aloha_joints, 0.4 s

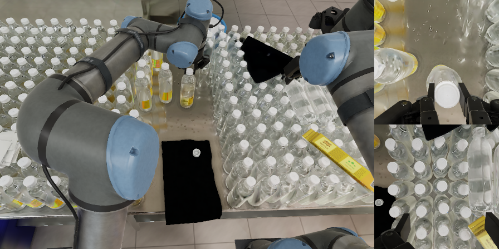R joints -81 -73 -99 -85 88 7, 438 -380 406, 23 0 -97, 2 -100 0, 88. L joints -112 -123 -69 -66 95 -23, 672 -85 217, 23 0 -97, 2 -100 0, 30. Camera -3 -1 864, 54 -8 -84, -5 -100 7
[-1.953, -2.150, -1.196, -1.154, 1.664, -0.407, 0.35, -1.417, -1.280, -1.722, -1.480, 1.544, 0.114, 1.00]

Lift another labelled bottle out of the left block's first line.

[-1.953, -2.150, -1.210, -1.139, 1.664, -0.407, 0.52, -1.417, -1.280, -1.722, -1.480, 1.544, 0.114, 1.00]
